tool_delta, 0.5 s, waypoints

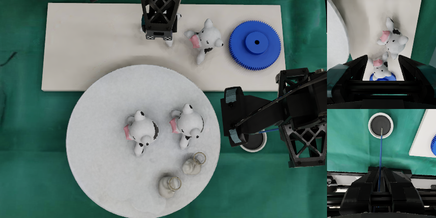R 242 530 77, 22 98 -4, -5 5 100, 2. L 14 549 296, 4 100 1, 6 -1 100, 55. Camera 677, 3 98 20, 100 -3 0

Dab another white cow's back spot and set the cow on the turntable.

R496498507500490501498 L496525502500502492501
